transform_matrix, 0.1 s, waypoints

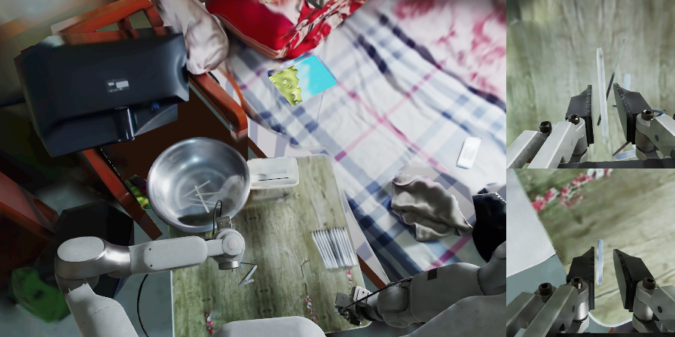R 173 -270 84, 8 21 -97, 93 -36 -1, 19. L 386 73 69, 17 1 -98, 8 -100 0, 18. Camera 75 16 1336, 44 -3 -90, -6 -100 0
right matrix: 0.355 0.931 0.078 0.173 0.907 -0.364 0.213 -0.270 0.227 -0.005 -0.974 0.084; gripper: 0.019
left matrix: 0.982 0.080 0.173 0.386 0.079 -0.997 0.012 0.073 0.173 0.002 -0.985 0.069; gripper: 0.018

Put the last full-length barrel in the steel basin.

right matrix: 0.356 0.931 0.078 0.173 0.906 -0.364 0.215 -0.270 0.228 -0.006 -0.974 0.085
left matrix: 0.982 0.080 0.174 0.387 0.079 -0.997 0.011 0.072 0.174 0.003 -0.985 0.068; gripper: 0.019
